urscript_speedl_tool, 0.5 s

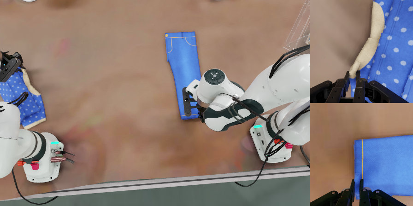R 206 1157 265, 2 99 -15, -7 15 99, 12. L -674 1160 503, 15 98 12, -63 19 -75, 12. Camera 1202, -1 96 27, 100 1 0

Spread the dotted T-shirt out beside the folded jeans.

speedl(in_tool([0.002, 0.005, -0.020, 0.00, 0.00, 0.00]), a=5) # right
rq_move(255) # right
speedl(in_tool([0.020, -0.046, -0.118, -0.20, -0.10, 0.01]), a=5) # left
rq_move(255) # left
